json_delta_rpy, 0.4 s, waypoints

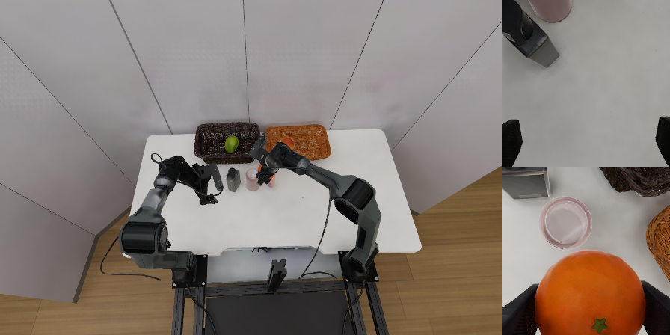R 333 -5 173, 28 14 -95, 82 -54 17, 70. L 254 210 177, 7 -37 -93, -95 -30 5, 99. Camera -174 42 1078, 50 1 -87, -2 -100 -3

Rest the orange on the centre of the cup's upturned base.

{"right": {"position": {"x": 23.6, "y": 61.5, "z": -9.2}, "rotation": {"roll": 0.5, "pitch": 0.1, "yaw": 18.6}, "grip": 0.29}, "left": {"position": {"x": -3.9, "y": 0.3, "z": 1.2}, "rotation": {"roll": -0.2, "pitch": 0.8, "yaw": -0.1}}}
